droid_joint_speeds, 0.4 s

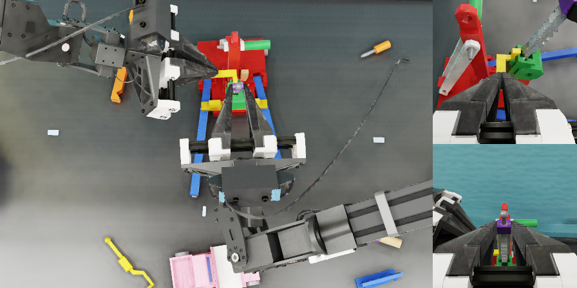R joints 21 30 10 -87 103 130, 86 -23 192, 99 8 10, 8 -100 0, 13. L joints 27 6 41 53 -25 -38, 144 15 130, 6 -87 -49, -100 -7 0, 0. Camera -149 -10 780, 27 2 -96, 3 -100 -1

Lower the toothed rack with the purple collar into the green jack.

[-0.01, 0.01, -0.01, 0.00, -0.01, 0.00, 1.00, 0.00, 0.00, 0.00, 0.00, 0.00, 0.00, 1.00]
